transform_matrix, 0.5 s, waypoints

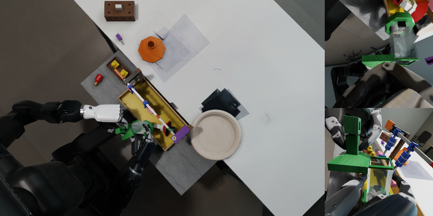R 372 11 88, 33 93 -18, 86 -22 45, 40, tips -14 80 179, -17 138 189, -23 87 125, -40 84 125, -57 84 116. L 318 33 112, -4 -89 -45, 90 -23 36, 16, tips 21 100 168, 22 144 173, 26 104 118, 46 107 114, 62 108 107. Camera 437 -63 1102, 6 8 -100, 80 -61 0
right matrix: -0.382 0.864 0.327 0.372 0.304 -0.217 0.927 0.011 0.873 0.454 -0.180 0.088; gripper: 0.040; thumb: -0.014 0.080 0.179; index: -0.017 0.138 0.189; middle: -0.023 0.087 0.125; ring: -0.040 0.084 0.125; little: -0.057 0.084 0.116
left matrix: 0.427 0.903 -0.045 0.318 0.387 -0.228 -0.893 0.033 -0.817 0.364 -0.447 0.112; gripper: 0.016; thumb: 0.021 0.100 0.168; index: 0.022 0.144 0.173; middle: 0.026 0.104 0.118; ring: 0.046 0.107 0.114; little: 0.062 0.108 0.107

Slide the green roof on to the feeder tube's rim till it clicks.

right matrix: -0.380 0.870 0.314 0.370 0.298 -0.206 0.932 0.014 0.876 0.448 -0.181 0.087; gripper: 0.000
left matrix: 0.433 0.901 -0.025 0.310 0.398 -0.217 -0.891 0.040 -0.809 0.376 -0.453 0.109; gripper: 0.000; thumb: 0.021 0.100 0.169; index: 0.022 0.143 0.173
